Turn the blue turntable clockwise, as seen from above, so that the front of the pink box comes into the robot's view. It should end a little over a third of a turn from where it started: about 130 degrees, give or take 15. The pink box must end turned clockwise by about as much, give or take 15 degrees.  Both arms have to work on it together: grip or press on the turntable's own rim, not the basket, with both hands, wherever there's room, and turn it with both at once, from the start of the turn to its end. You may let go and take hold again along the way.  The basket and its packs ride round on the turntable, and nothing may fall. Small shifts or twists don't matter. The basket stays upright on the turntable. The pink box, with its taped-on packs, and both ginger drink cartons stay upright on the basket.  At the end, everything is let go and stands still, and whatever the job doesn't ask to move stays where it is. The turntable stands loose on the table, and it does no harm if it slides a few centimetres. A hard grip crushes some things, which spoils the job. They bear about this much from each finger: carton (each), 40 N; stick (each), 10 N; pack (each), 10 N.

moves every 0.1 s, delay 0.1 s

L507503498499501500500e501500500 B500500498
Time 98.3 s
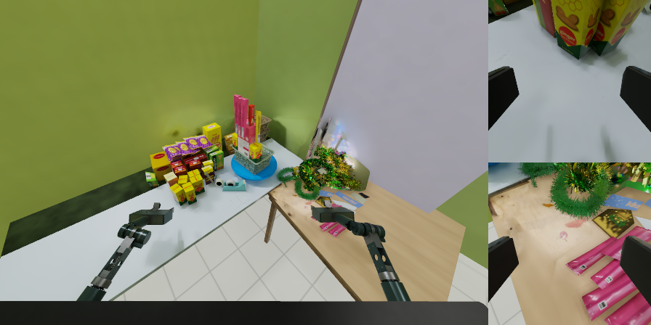C541 R603689378500566575600498501080e607645237 L398690374501568573600500499080e393645235 E500539

L527512492496502499500e505501499
L551520482494503499500e510501497
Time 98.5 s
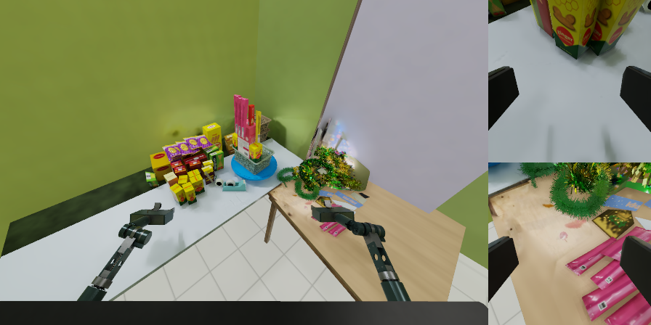C541 R603689378500566575600498501080e607645238 L401691374501569572600500498080e393645235 E500539

L572525472492505500500e514502495
L587524463492506501500e517502495
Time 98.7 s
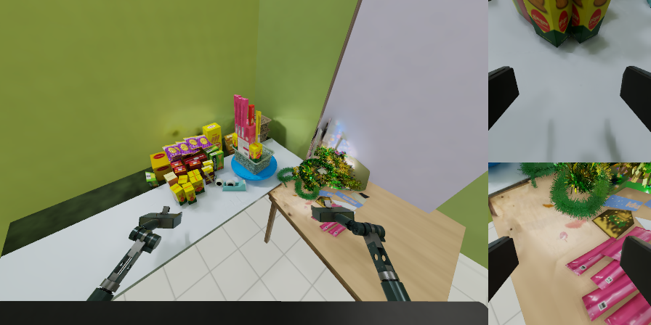C541 R603689378500566575600498501080e607645238 L414696369503573569600500495080e396645234 E500539

L595518457493506501500e520502493
L599509452495507500500e522501492
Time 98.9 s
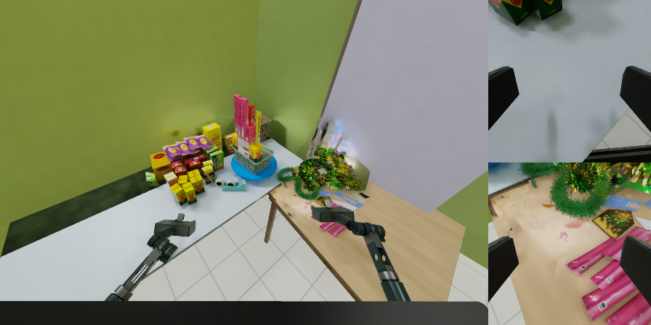C541 R603689378500566575600498501080e607645238 L433701360505576564600501491080e399646233 E500539

L597497451499506500500e522500491
L589488451501505500500e522499492
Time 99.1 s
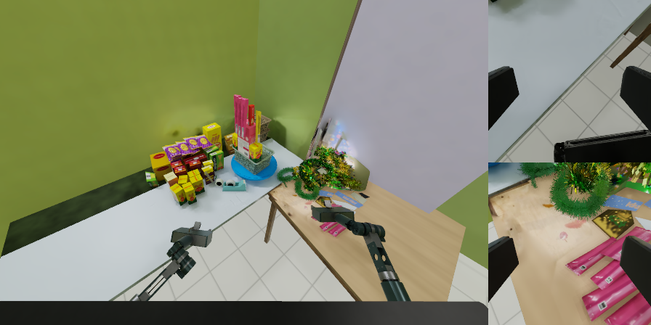C541 R603689378500566575600498501080e607645238 L454701350507578562599502486080e404646231 E500539

L580481455502504498500e521499492
L565477462504503497500e518498493
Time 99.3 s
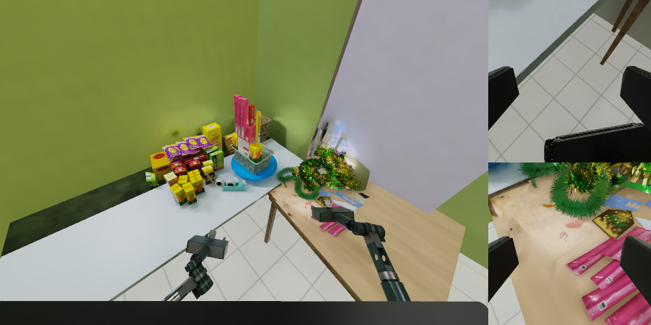C541 R603689378500566575600498501080e607645238 L473698339510577563598502483080e409646229 E500539

L548479472504502498500e513498495
L528487483e508499498
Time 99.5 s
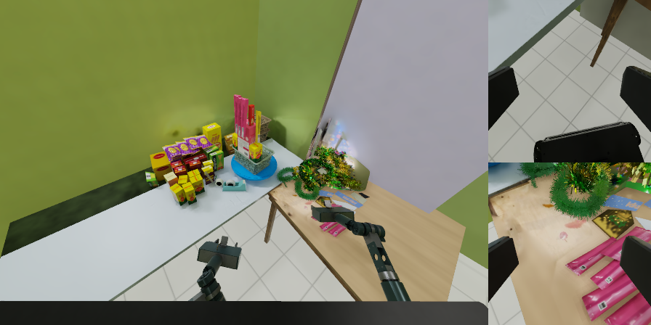C541 R603689378500566575600498501080e607645238 L483694333512575565598501481080e412646228 E500539

L510495495e503500500
hold
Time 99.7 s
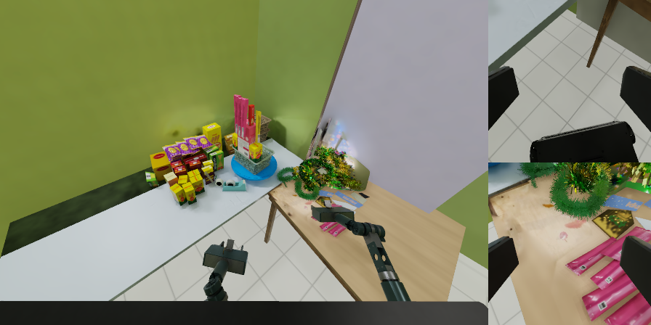C541 R603689378500566575600498501080e607645238 L490691329513574566598501480080e414645227 E500539

hold
hold
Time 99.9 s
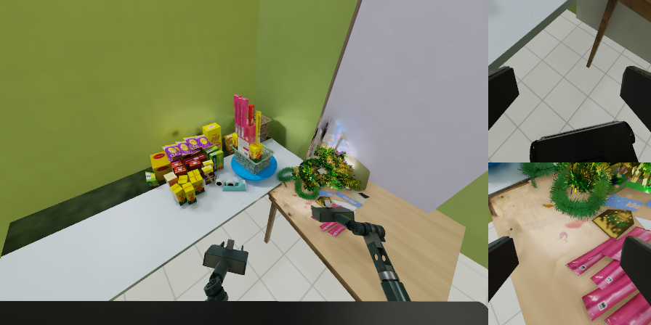C541 R603689378500566575600498501080e607645238 L490691328513574566598501480080e414645227 E500539

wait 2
R493501502499498500500e500500503
R472504507498492501500e500499512
R446506512497484502500e500498522
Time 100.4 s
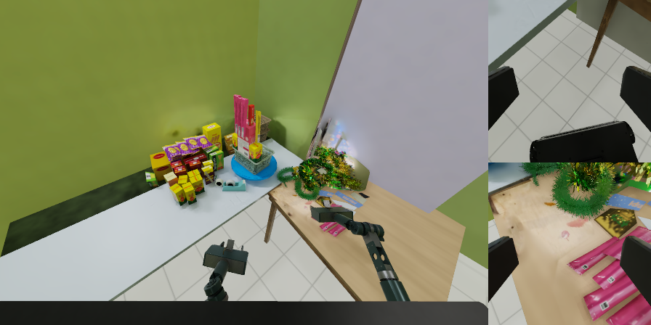C541 R600690378498567574600498505080e607645239 L490691328513574566598501480080e414645227 E500539

R426506514496477502500e500496532
R414504512496471502500e499494540
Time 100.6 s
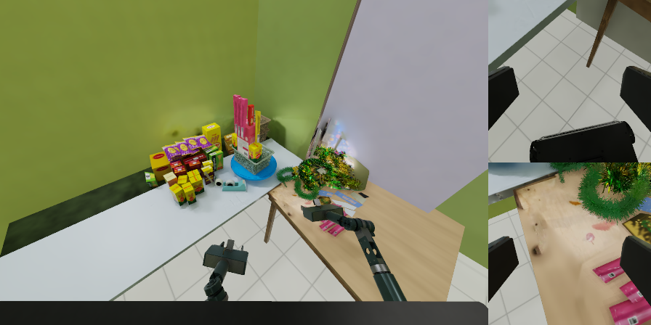C541 R586692381486569571598500520080e607644245 L490691328513574566598501480080e414645227 E500539

R410500507496468501500e500491544
R414497501497467499500e500488545
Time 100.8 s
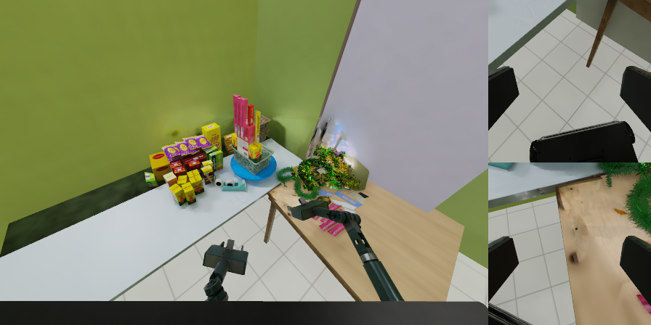C541 R572693382473571565593502536080e608643251 L490691328513574566598501480080e414645227 E500539

R424496496499468498500e501486543
R438496492500471498500e501485539
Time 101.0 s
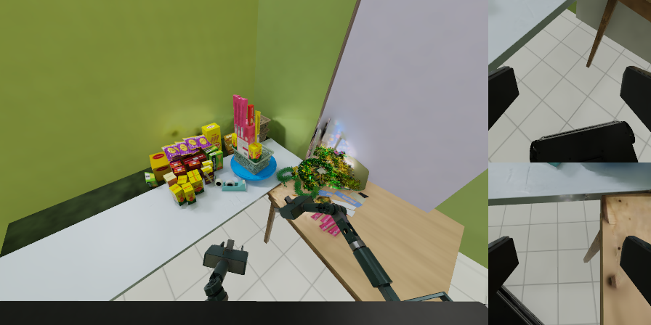C541 R549693382455573552577502564080e608640263 L490691328513574566598501480080e414645227 E500539

R454496491501475498500e501486532
R469497493501482498500e501488524
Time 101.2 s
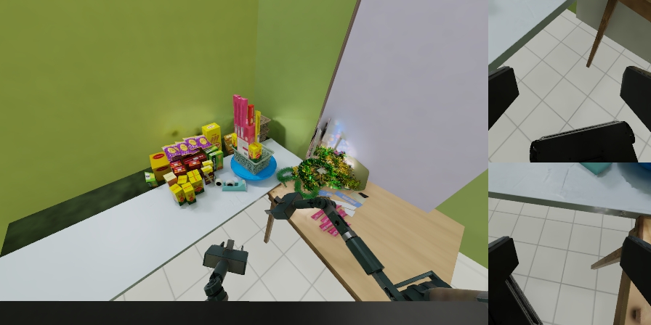C541 R536692380446574541562501579080e608637271 L490691328513574566598501480080e414645227 E500539

R483498496501490499500e501492515
R495499499500496500500e501497506
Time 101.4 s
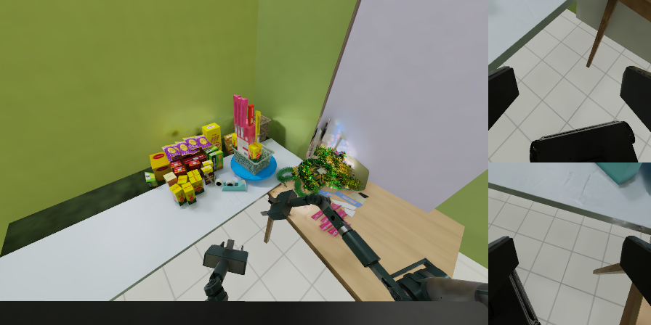C541 R531691378443574535552500585080e608635275 L490691328513574566598501480080e414645227 E500539

hold
hold
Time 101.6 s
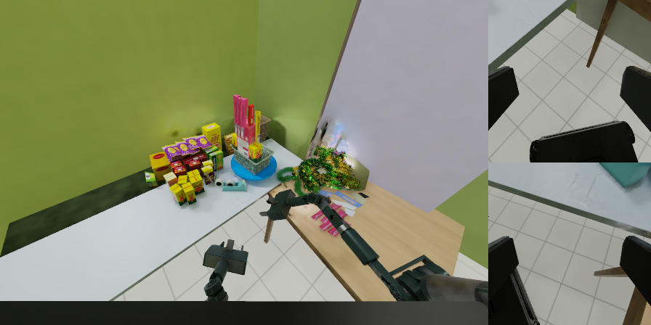C541 R530691378442574533550500587080e608634276 L490691328513574566598501480080e414645227 E500539

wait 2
B504498500
B509496500
B513494500
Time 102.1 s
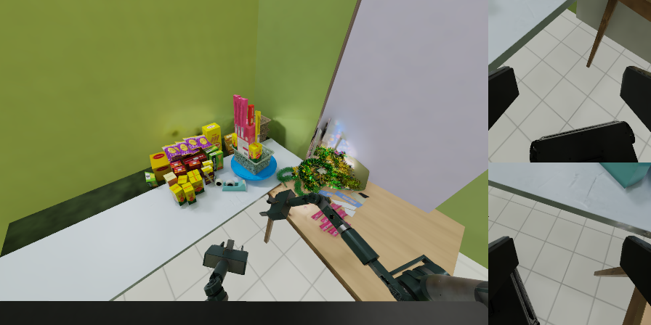C541 R530692378442574533550500587080e608634276 L490691329513574566598501480080e414645228 E500539

B516492500
B518492500
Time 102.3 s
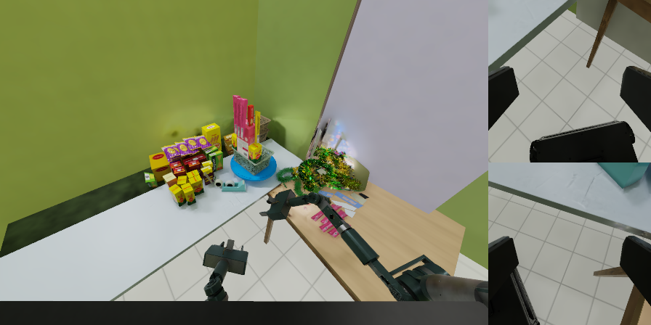C542 R530693377442574533550500587080e609636275 L491693327513574566598501481080e415647226 E500539

B518492500
B518492500
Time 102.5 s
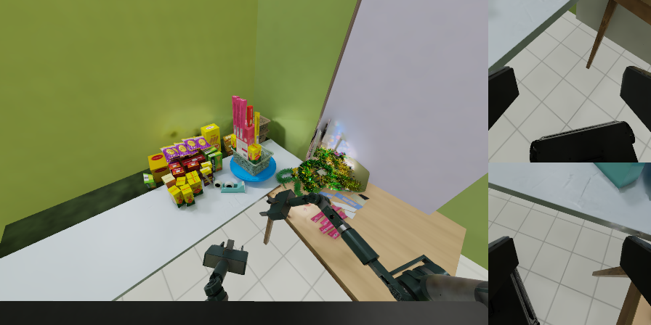C542 R530693377442574533550500587080e609636275 L491693327513574566598501481080e415647226 E500539

B518492500
B518492500
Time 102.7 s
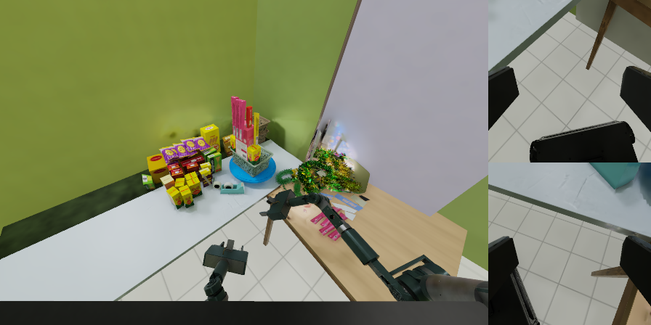C541 R529693376442574533550500587080e607636275 L489692327513574566598501481080e413647226 E500539

B518492500
B518492500
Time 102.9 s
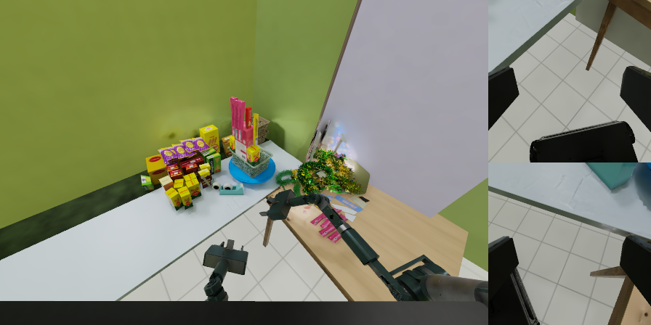C541 R533693384441574532549500587080e613636284 L494693334512574566598501482080e420647232 E500539

B518492500
B518492500
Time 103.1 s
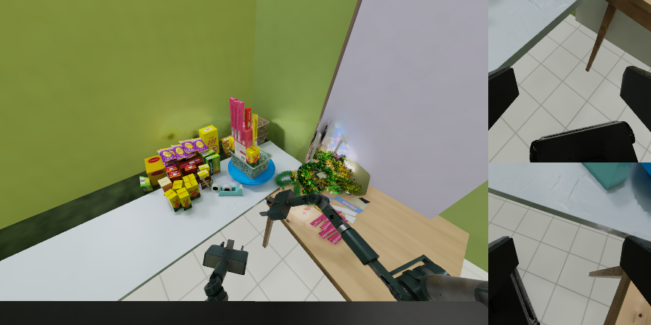C542 R528697375441574532549500587080e608640274 L490697325512574566598501482080e415651222 E500539

B518492500
B518491500
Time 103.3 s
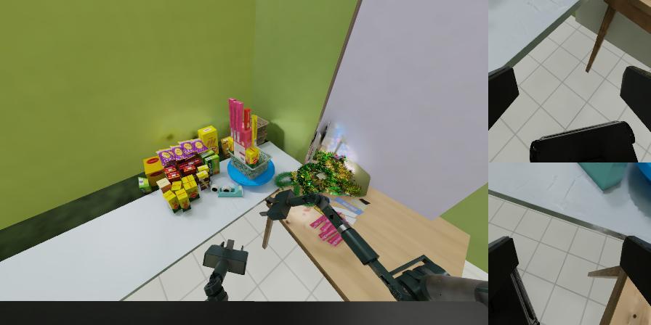C541 R530691376442574533550500587080e609633274 L491690326513574566598501480080e415644225 E500539

B518491500
B518491500
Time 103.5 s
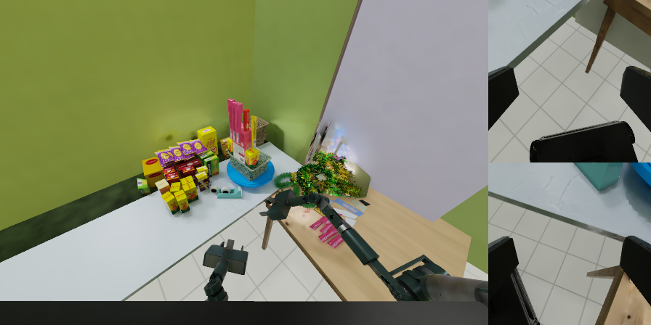C541 R529695375442574533550500587080e608638274 L490694326512574566598501481080e414649224 E500539

B517492500
B517492500
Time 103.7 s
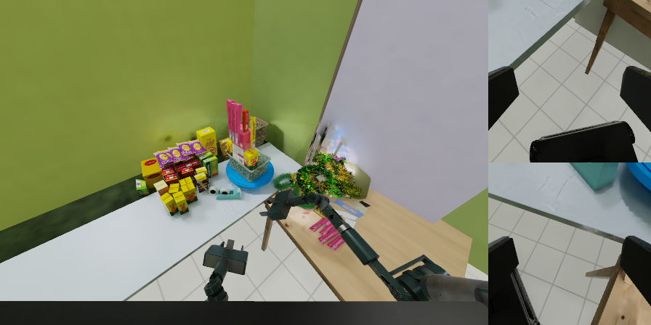C541 R531697379442574533550500587080e610639277 L491696329513574566598501481080e416651228 E500539

B517492500
B518492500
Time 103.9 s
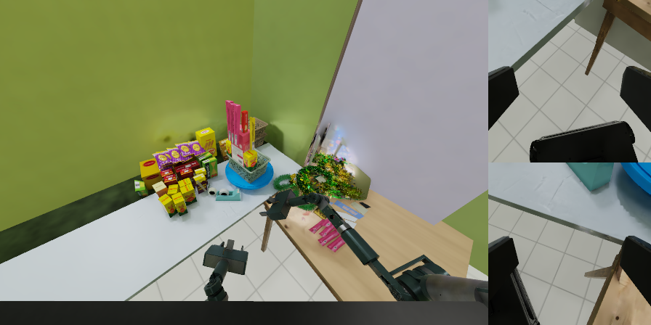C541 R528693379442574533550500587080e608635278 L489692330512574566598501481080e414647228 E500539

B518492500
B518492500
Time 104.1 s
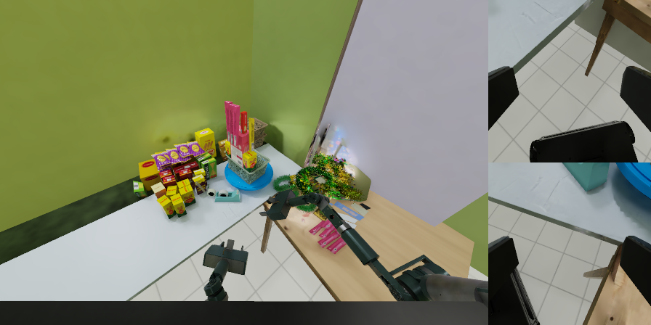C541 R531693376442574533550500586080e609635274 L491692327513574566598501480080e415647226 E500539

B518492500
B518492500
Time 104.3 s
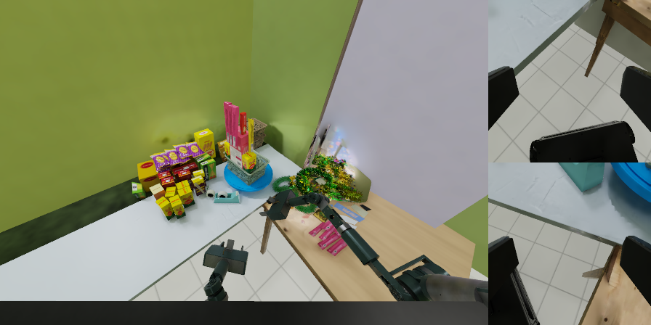C541 R528694379442574533550500586080e606636277 L488693330513574566598501480080e412648229 E500539

B518492500
B518492500
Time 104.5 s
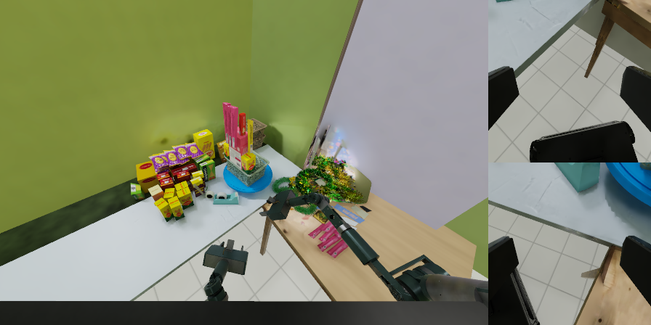C542 R528695375442574533550500587080e607638274 L488695326512574566598501481080e413649224 E500539

B518492500
B518492500
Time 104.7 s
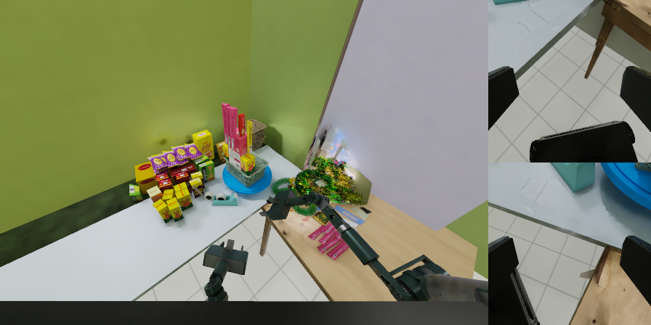C541 R524694378442574534551500586080e602636276 L484693329513574566598501480080e407647228 E500539

B518492500
B518491500
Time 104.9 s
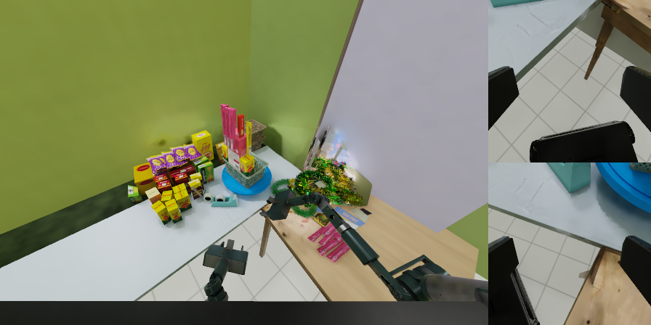C541 R526694379442574533550500586080e605637277 L486694330513574566598501480080e410648229 E500539

B518491500
B518491500
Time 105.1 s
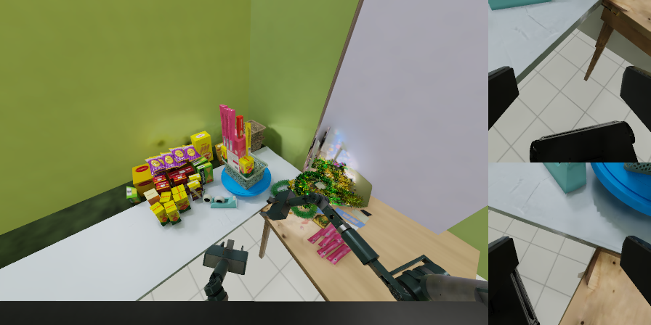C541 R528692379442574533550500587080e607635278 L488692330512574566598501481080e413646228 E500539

B518492500
B518492500
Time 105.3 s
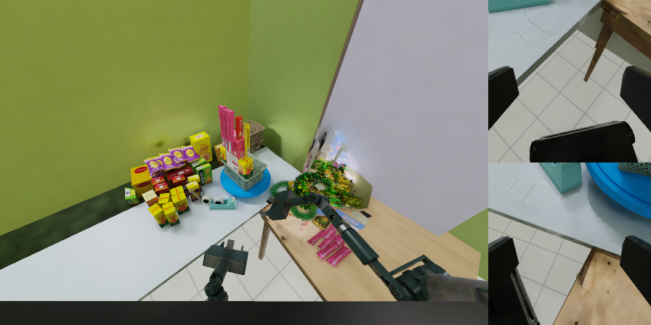C541 R530697380442574534551500586080e608639278 L490696331513574566598501480080e414650230 E500539

B518492500
B518492500
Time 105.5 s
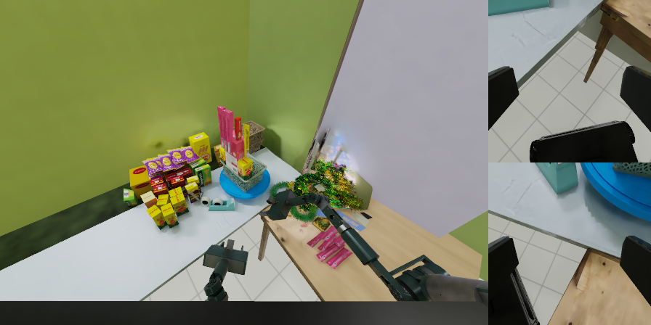C542 R530694377442574533550500587080e609636275 L491693327513574566598501481080e415648226 E500539

B518492500
B517492500
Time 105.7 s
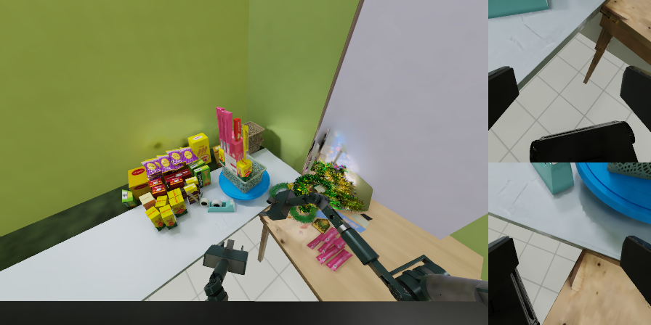C541 R524691380442574533550500587080e603633278 L484690330513574566598501481080e409645229 E500539

B517492500
B517492500
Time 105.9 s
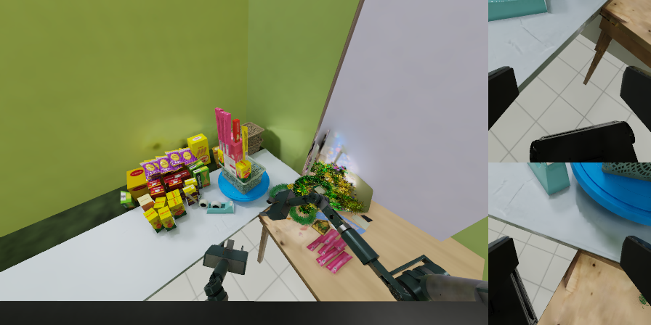C541 R530695377442574533550500587080e609638275 L490695328513574566598501480080e414649226 E500539

B518492500
B518492500
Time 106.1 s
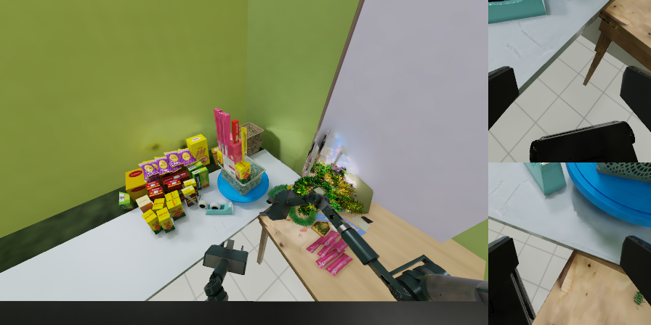C541 R530695377442574533550500587080e609638275 L490695328513574566598501480080e414649226 E500539

B518492500
B518492500
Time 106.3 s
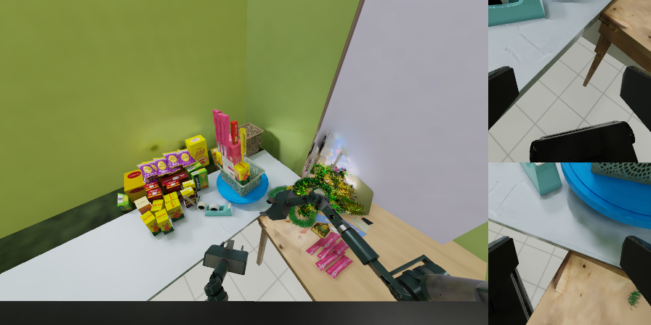C541 R528693378442574533550500586080e606636276 L488693328513574566598501480080e412647227 E500539

B518492500
B518492500
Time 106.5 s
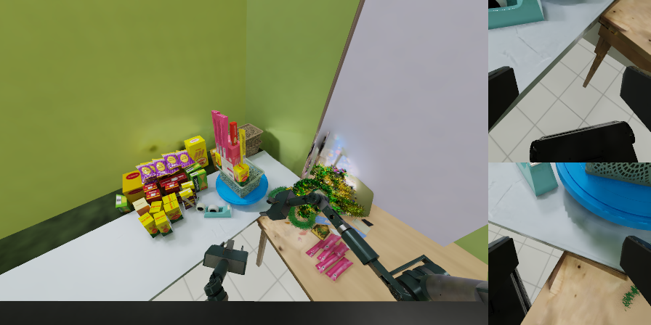C541 R529693380442574533549500587080e608636279 L490693330512574566598501481080e414647229 E500539

B518492500
B518492500
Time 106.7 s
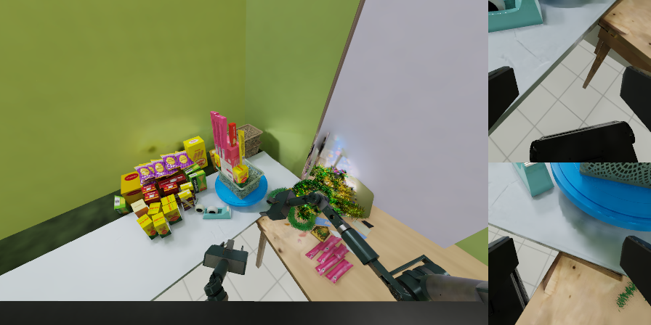C541 R530694378442574533550500587080e609636277 L491693329513574566598501480080e415648228 E500539

B518491500
B518491500
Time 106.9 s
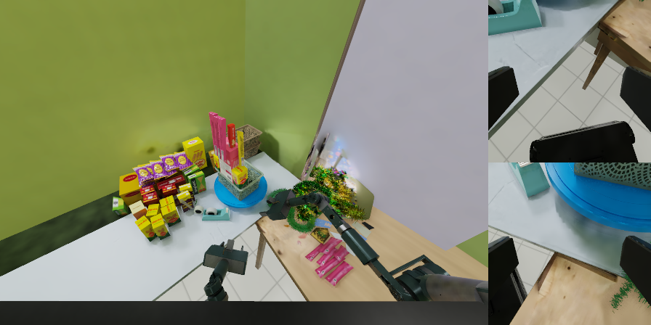C541 R528693378441574533549500587080e608636277 L489693328512574566598501481080e414647226 E500539

B518491500
B518492500
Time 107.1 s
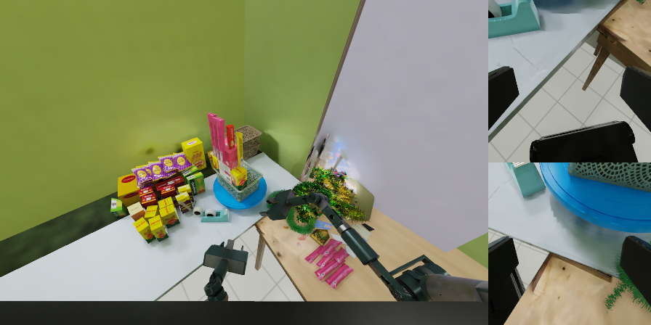C541 R528692379442574533550500586080e607634278 L489691330513574566598501480080e413646229 E500539

B518492500
B518492500
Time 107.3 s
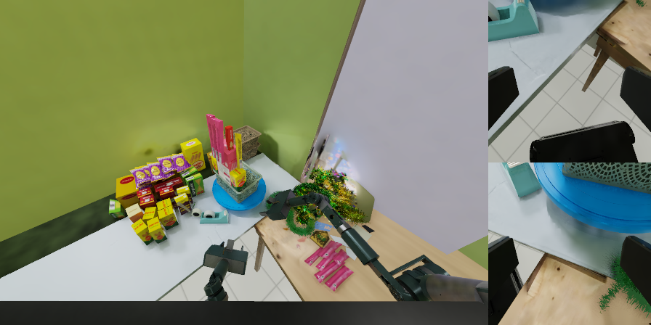C541 R528693379442574534551500586080e606635277 L488692330513574566598501480080e411647229 E500539

B517492500
B517492500
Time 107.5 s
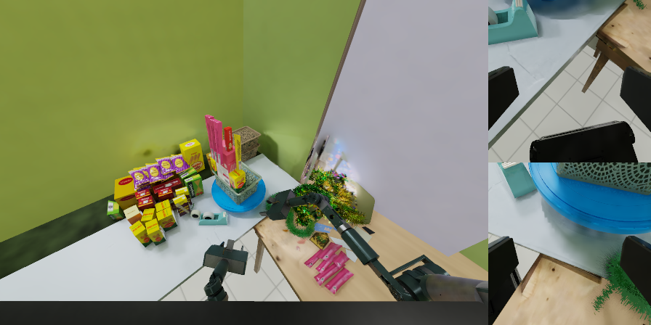C541 R531693378442574533549500587080e610636277 L492693329512574566598501481080e416647227 E500539

B517492500
B518492500
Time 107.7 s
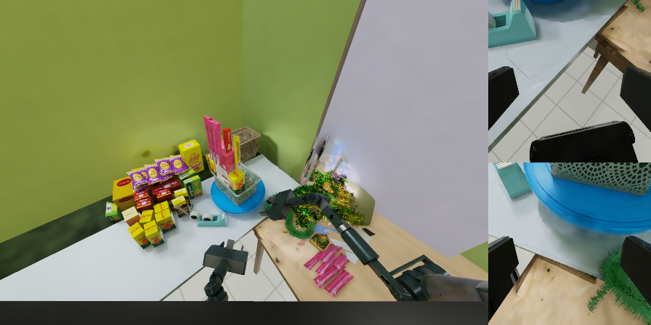C541 R529693377442574533550500587080e607636276 L489693328513574566598501481080e413647227 E500539

B518492500
B518492500
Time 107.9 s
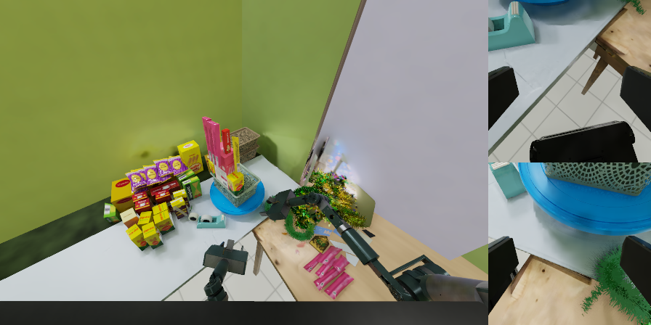C541 R529692378442574533550500587080e608634277 L490691329512574566598501481080e414646227 E500539

B518492500
B518492500
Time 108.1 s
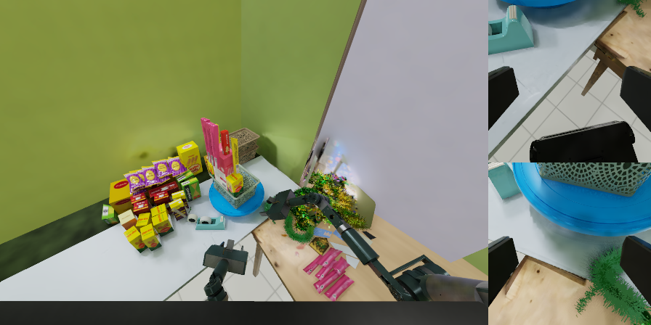C541 R533694376442574533550500587080e611637274 L493694327513574566598501480080e417648226 E500539

B518492500
B518492500
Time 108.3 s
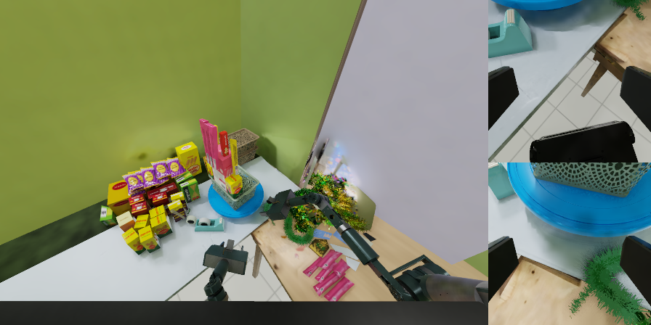C541 R526696375442574533550500587080e605638274 L487695326512574566598501481080e411649224 E500539

B518492500
B518491500
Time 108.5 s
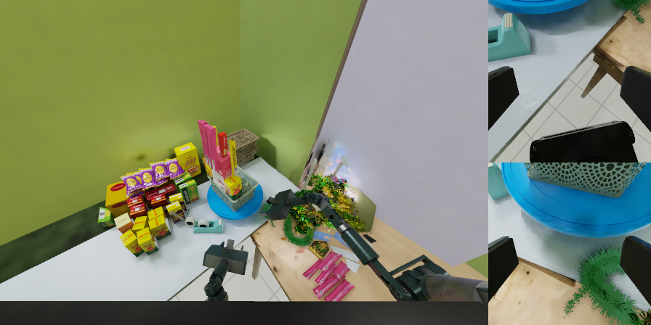C541 R527694374442574533549500587080e606636273 L488693325512574566598501481080e413648223 E500539

B518491500
B518491500
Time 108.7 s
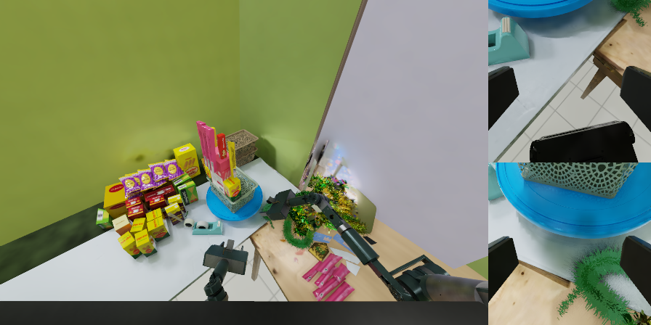C541 R530691375442574533550500586080e608633273 L490690325513574566598501480080e414645225 E500539

B518492500
B518492500
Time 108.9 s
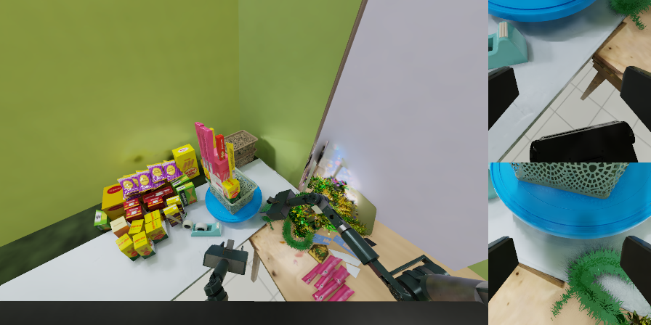C540 R528690382441574532549500587080e608633282 L489689332512574566598501482080e415644230 E500539

B518492500
B518492500
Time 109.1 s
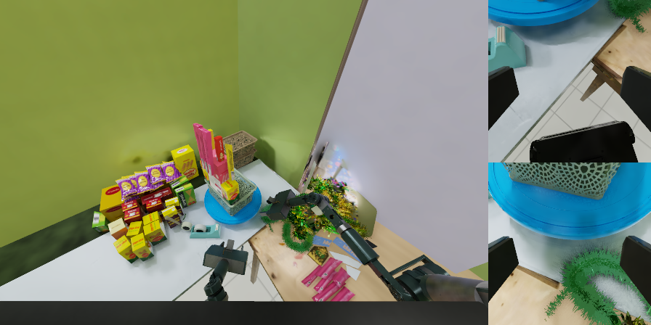C541 R526693378441574533549500587080e606636277 L487693328512574566598501482080e413647226 E500539

B518492500
B517492500
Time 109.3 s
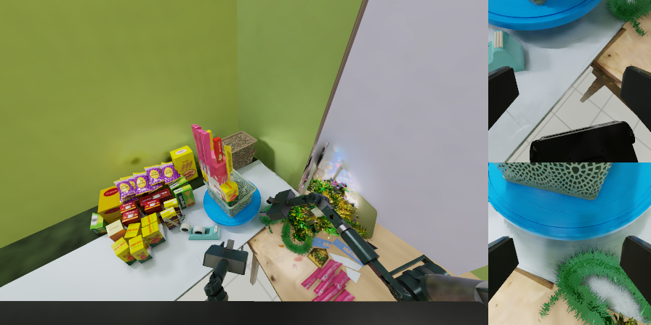C541 R526693378441574533549500587080e606636277 L487693328512574566598501482080e413647226 E500539

B517492500
B517492500
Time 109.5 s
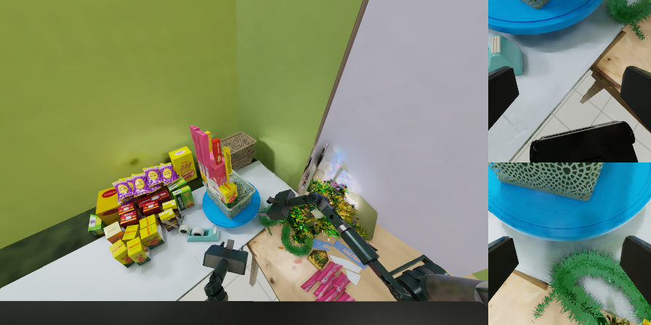C541 R529694379442574533550500587080e607636277 L489693330513574566598501480080e413647229 E500539

B518492500
B518492500
